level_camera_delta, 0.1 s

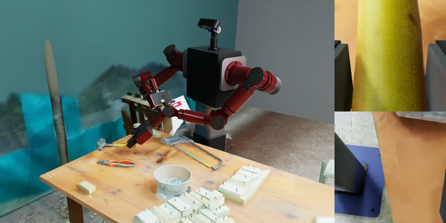R -7 718 1912, 38 82 -44, -76 0 -65, 48. L -203 774 1611, -75 66 -5, -7 -1 100, 30. Camera 844, 0 34 94, 100 0 0

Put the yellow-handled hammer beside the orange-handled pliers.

R500500500500500500499 L473514499499504502470
